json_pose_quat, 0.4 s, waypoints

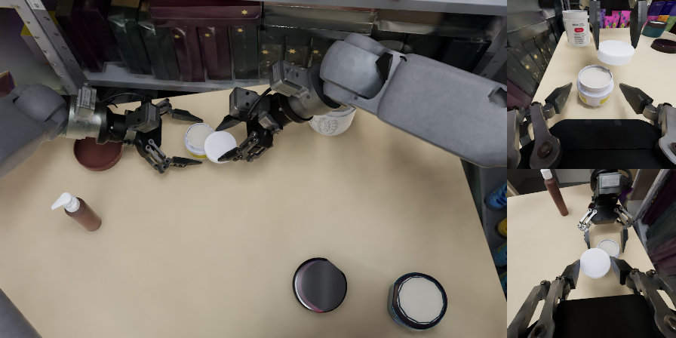R 469 192 78, -16 67 -73, 97 24 0, 58. L 492 239 23, 15 -89 -43, -99 -17 0, 88. Camera 97 78 928, 36 5 -93, 14 -99 0
{"right": {"position": [0.469, 0.192, 0.078], "rotation": [0.291, -0.574, -0.730, -0.229], "gripper": 0.058}, "left": {"position": [0.492, 0.239, 0.023], "rotation": [0.345, 0.645, -0.546, 0.409], "gripper": 0.088}}

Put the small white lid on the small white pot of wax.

{"right": {"position": [0.468, 0.192, 0.077], "gripper": 0.045}, "left": {"position": [0.493, 0.238, 0.018], "rotation": [0.344, 0.646, -0.545, 0.409], "gripper": 0.056}}
